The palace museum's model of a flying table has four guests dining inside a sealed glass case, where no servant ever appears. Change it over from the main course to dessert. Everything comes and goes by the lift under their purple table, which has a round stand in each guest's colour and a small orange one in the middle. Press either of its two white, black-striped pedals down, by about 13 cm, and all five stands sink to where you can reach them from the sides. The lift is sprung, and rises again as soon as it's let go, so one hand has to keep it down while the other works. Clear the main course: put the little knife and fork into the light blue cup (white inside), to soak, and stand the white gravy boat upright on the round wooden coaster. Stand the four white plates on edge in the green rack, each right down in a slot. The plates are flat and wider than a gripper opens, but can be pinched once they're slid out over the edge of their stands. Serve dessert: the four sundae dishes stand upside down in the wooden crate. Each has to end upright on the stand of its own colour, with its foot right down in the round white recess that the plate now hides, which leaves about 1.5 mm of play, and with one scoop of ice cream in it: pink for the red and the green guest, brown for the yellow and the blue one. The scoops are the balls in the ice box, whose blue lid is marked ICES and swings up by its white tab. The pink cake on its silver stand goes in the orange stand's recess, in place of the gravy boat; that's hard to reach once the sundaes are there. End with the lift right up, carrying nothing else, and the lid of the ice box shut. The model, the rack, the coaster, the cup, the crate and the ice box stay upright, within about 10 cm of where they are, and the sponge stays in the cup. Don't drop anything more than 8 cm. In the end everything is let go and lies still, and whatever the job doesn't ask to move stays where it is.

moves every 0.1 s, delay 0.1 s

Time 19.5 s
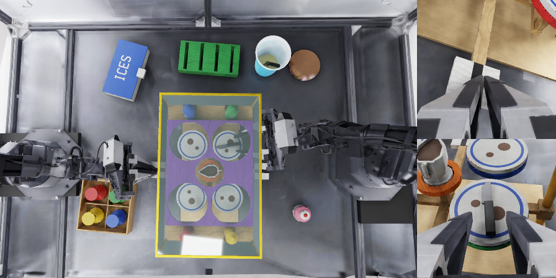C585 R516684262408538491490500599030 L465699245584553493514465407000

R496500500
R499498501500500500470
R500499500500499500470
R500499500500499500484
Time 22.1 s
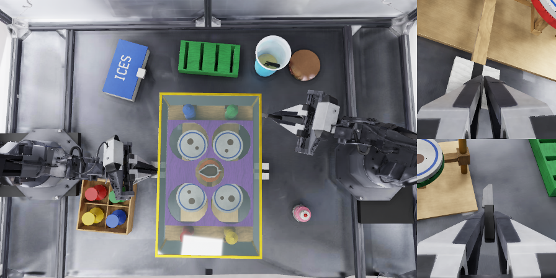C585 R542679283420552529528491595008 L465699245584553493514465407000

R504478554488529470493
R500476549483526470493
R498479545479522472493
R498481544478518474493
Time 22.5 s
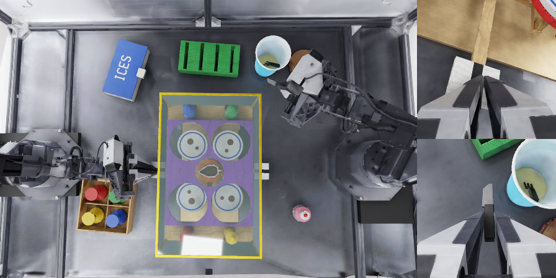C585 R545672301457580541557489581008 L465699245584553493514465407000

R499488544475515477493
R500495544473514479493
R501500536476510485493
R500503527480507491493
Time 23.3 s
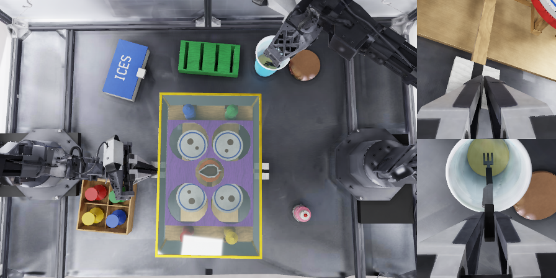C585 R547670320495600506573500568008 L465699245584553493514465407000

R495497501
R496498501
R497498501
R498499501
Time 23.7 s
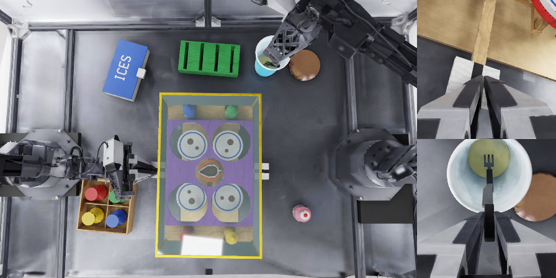C585 R546669321495600506572500569008 L465699245584553493514465407000

hold
hold
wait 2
R498509502
R496518505
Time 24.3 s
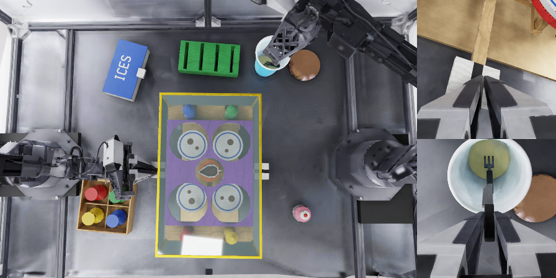C585 R546669321494600506572500569008 L465699245584553493514465407000

R496530505
R499538503
R501542500
R503544499
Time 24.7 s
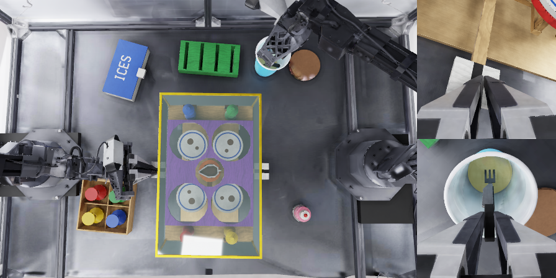C585 R544678323493600507572500570008 L465699245584553493514465407000

R504538498
R504531498
R505519498
R505510498
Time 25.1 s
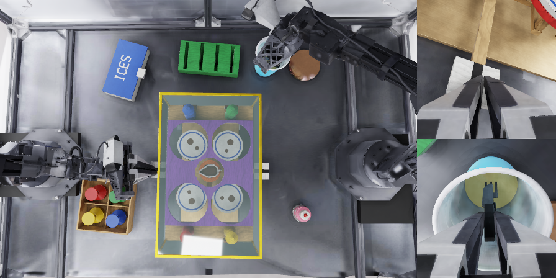C585 R543690323493600506572500570008 L465699245584553493514465407000

R505505498
R504504497
R504504497
R505504498
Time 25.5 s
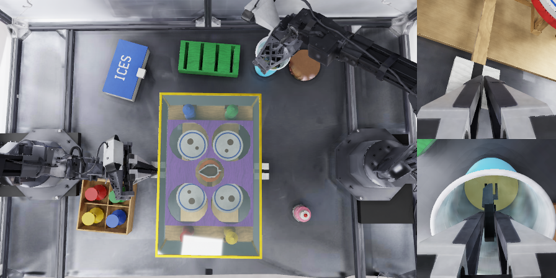C585 R543691323493600506572500570008 L465699245584553493514465407000

R504503498
R502501499
hold
hold
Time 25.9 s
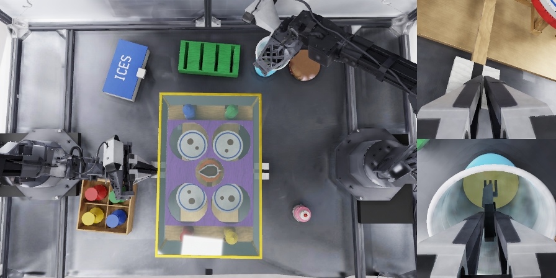C585 R544692323494600506572500570008 L465699245584553493514465407000

hold
hold
R500499500500500500514
R500499501500501500513
R500500500500500500510
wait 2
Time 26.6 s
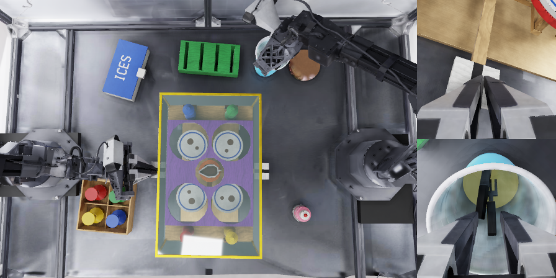C585 R544692322494600506572500570020 L465699245584553493514465407000

hold
R500486500
R500473500
R495456491505498508536
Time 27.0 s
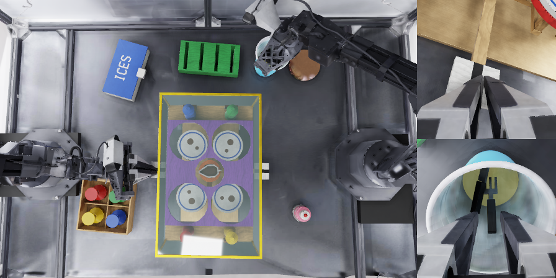C585 R545691322496600505572500570020 L465699245584553493514465407000

R488447481510495515536
R483462464516491523522
R481482451519488527500
R480498442520486531500
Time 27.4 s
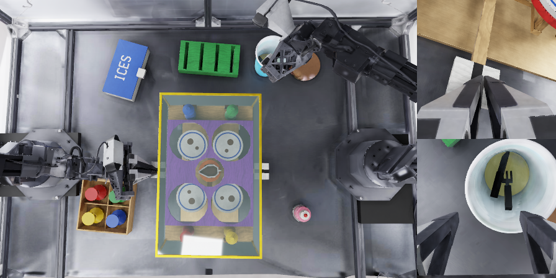C585 R542677314477596517567503574055 L465699245584553493514465407000

R481504439520485532500
R484509434519484533500
R487510431518482534500
R490507427515481534500
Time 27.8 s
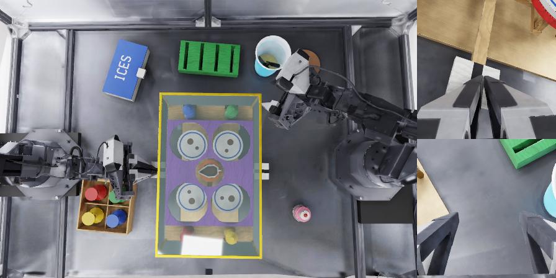C585 R535678293438572531550506586055 L465699245584553493514465407000

R493503427513480534500
R494498427510480532500
R494495428509479531500
R489497431508481527500
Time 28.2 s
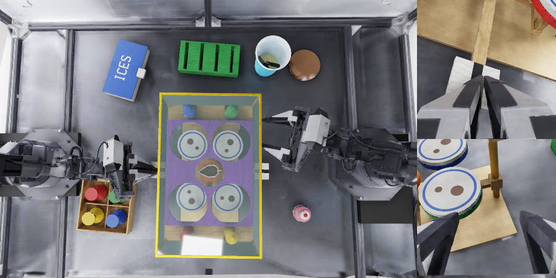C585 R531678267409535521524507597055 L465699245584553493514465407000

R485499434508483524500
R475503453506489516500
R467506472504494510500
R465506491502498504500
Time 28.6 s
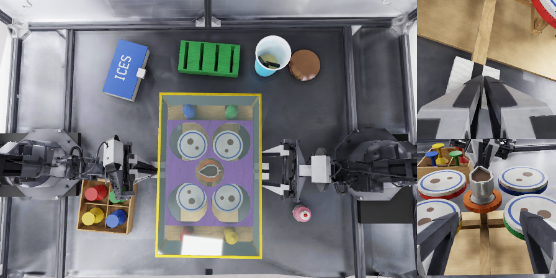C585 R524676246400508504504502600055 L465699245584553493514465407000

R469506497
R482505500
R491505501
R497505501
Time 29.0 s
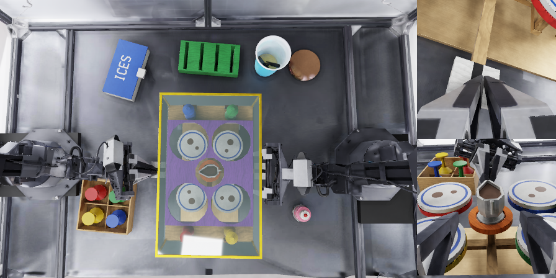C585 R515677245400506503503501600055 L465699245584553493514465407000

R498504501
R499504501
R499504501
R499503501
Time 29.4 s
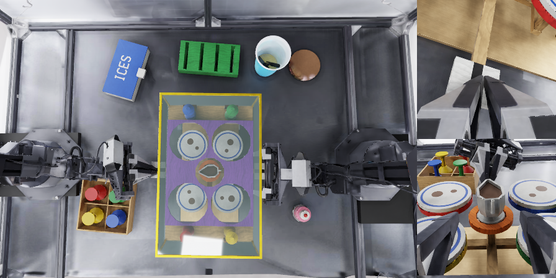C585 R515677245400506502503501600055 L465699245584553493514465407000

R499502501
hold
hold
hold
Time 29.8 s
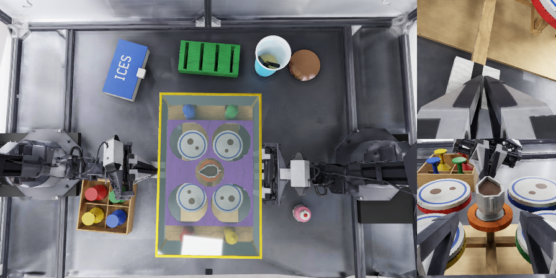C585 R515678245400507503503501600055 L465699245584553493514465407000

hold
R514498500500500501483
R528496500500500501483
R542488496492501501491
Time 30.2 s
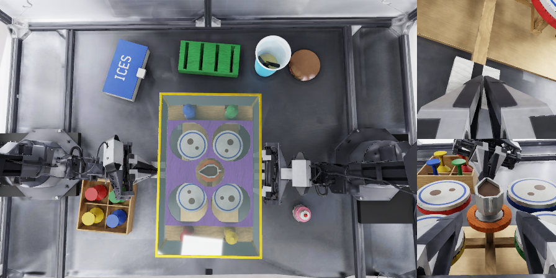C585 R516678245400505503503501600044 L465699245584553493514465407000

R550480492484501502500
R542475486470501504500
R532477484459502505500
R520484481453502505500
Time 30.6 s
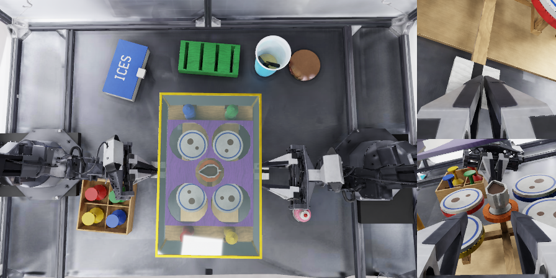C585 R530670242400501505505527596039 L465699245584553493514465407000

R514491479453501504500
R509497479453501503500 L500489500500500499500
R505498477453501503500 L500477501500500497500
R502502476453502503500 L500463500500500495500
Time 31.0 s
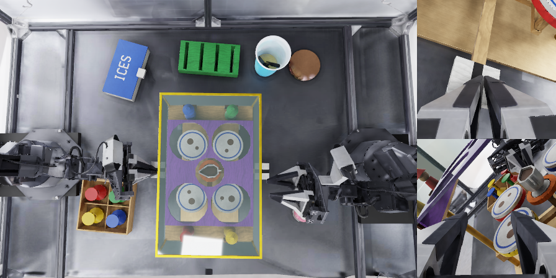C585 R534666235400498507503577563039 L464697245585553493514465407000

R502506476453502501500 L501456500499500494500
R494509480460501500500 L501461500499500495500
R486511486466501499500 L503468500500500495500
R479510494481501499500 L505479499500500496500
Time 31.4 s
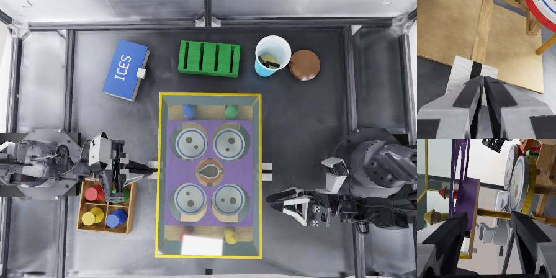C585 R533667227401499511500599511039 L463686245587549493512464408000

R475508499493501499500 L506487499
R483505501 L507491499
R492503500 L506494499
R498502497 L505495499
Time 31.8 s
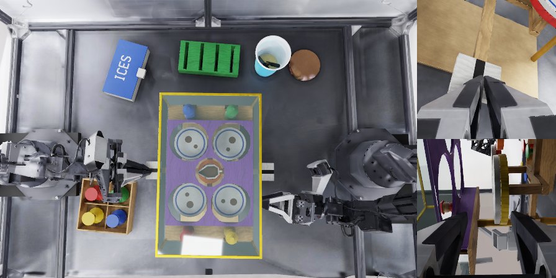C585 R527669228401501513500600499039 L463683246588547493513463408000

R500502497 L505495499
R500502498 L504496499
R500502498 L503498499
R500501498
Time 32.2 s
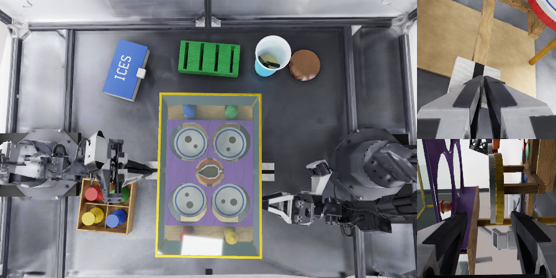C585 R526669227401501512501600499039 L464682246588546493512463408000

hold
hold
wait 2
R493502502
R486504503
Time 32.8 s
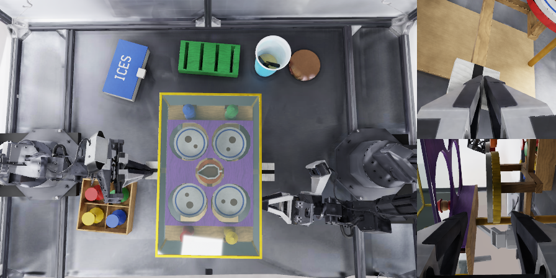C585 R526669227401501512501600499039 L465681245589546493512463408000

R479504505
R476502505
R477501504
R479501503
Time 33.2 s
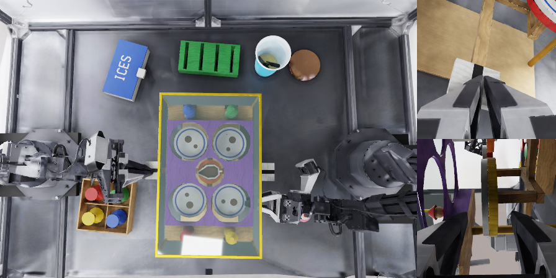C585 R519670228401501512501600500039 L465681245589546493512463408000

R488506502
R495511501
R500513501
R500513501
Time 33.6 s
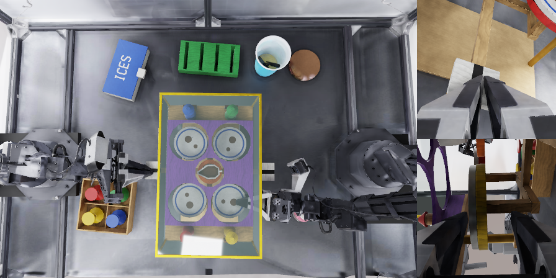C585 R515673228401502511502600499039 L465681245589546493512463408000

R500508502
R501505502
R506503501
R510503501
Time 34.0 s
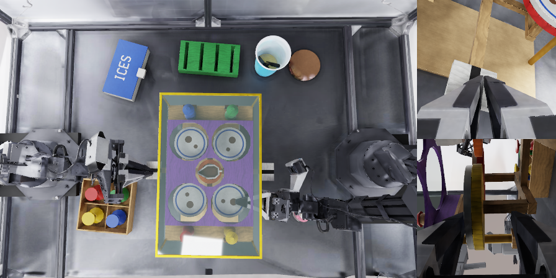C585 R515675228401500512500600499039 L465682245588546493512463408000

R515502501
R519504500
R519502500
R518502501
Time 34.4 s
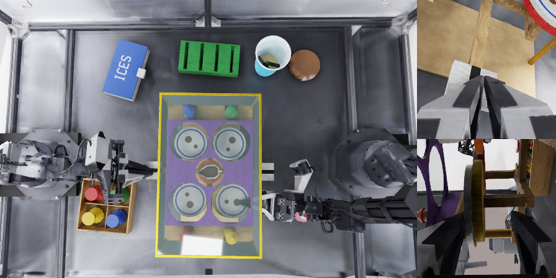C585 R519675227401500512500600499039 L465682245588546493512463408000

R513502501
R509502503
R507494503
R507486503
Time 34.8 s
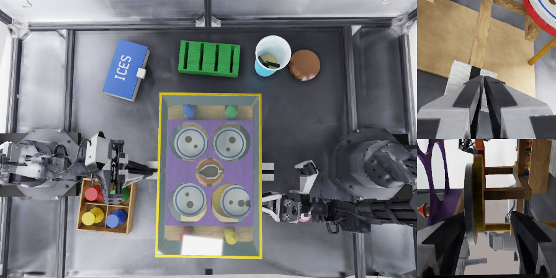C585 R522675227401500512500600499039 L465682245588546493512463408000

R508483502
R510484502
R508491501
R506497502
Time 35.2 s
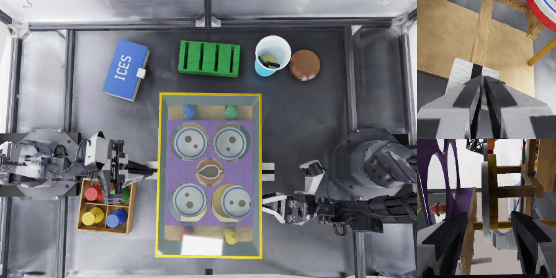C585 R523670227401500512500600499039 L465681245589546493511463408000

R504500503
R504500502
R504500502
R503500502
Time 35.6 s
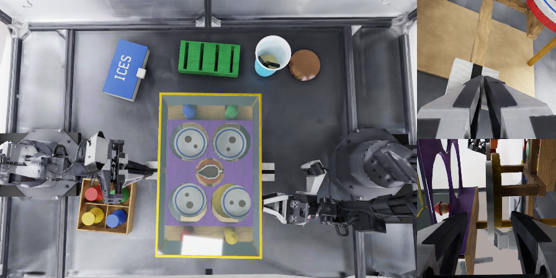C585 R524669227401501512501600498039 L465681245589546493511463408000

R502500502
hold
hold
hold
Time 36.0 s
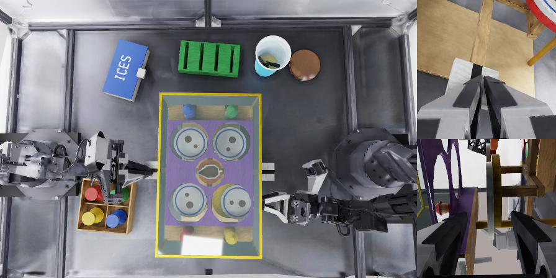C585 R524669227401501512501600499039 L465681245589546493511463408000

hold
R499501500
R498501499
R498501499
hold
R499501500500500500461
R499501500500500500461
R499501500500500500476
hold
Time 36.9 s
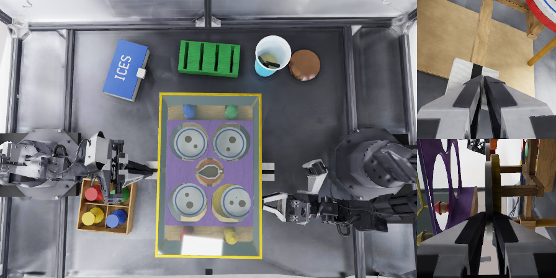C585 R524669227401501512501600499006 L465681245589546493511463408000

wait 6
R507497500
R515494498
R537494496
R556494494
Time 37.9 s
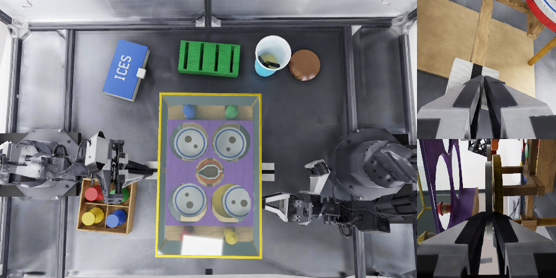C585 R527669227401501513501600498006 L465682245588546493511463408000

R552494518495505499496
R540493544490512498496
R521497571485519497496
R510502579483521496496
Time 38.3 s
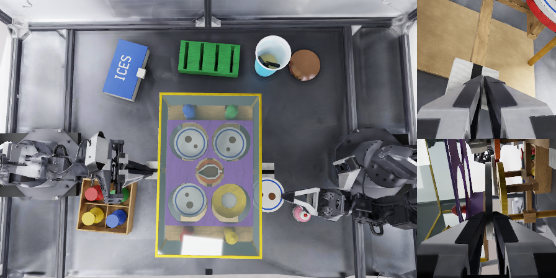C585 R542666234402504520501599489006 L465682245588546493511463408000

R505507581481522494496
R506510575480521494496
R503512562482517493496
R500513553483514492496
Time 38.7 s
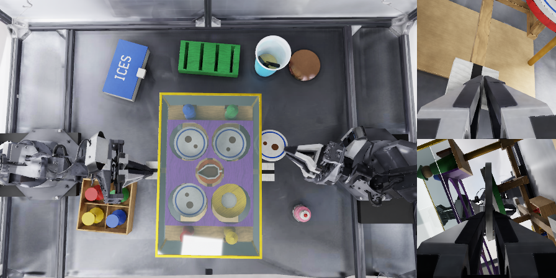C585 R545668261411517543501593464006 L465682245588546493511463408000

R491509544484509491496
R482504538485505490496
R469500537486497486496
R460499537487491482496
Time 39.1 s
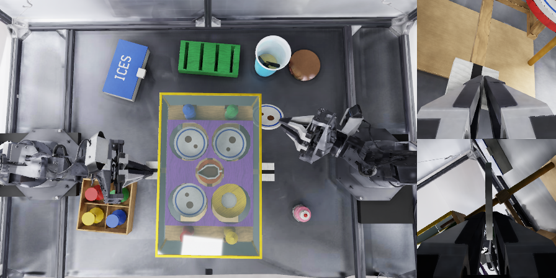C585 R542672278420537547506583445006 L465682245588546493511463408000

R457500543489484476496
R456501545491478472496
R462504548494475469496
R470507549498473468496
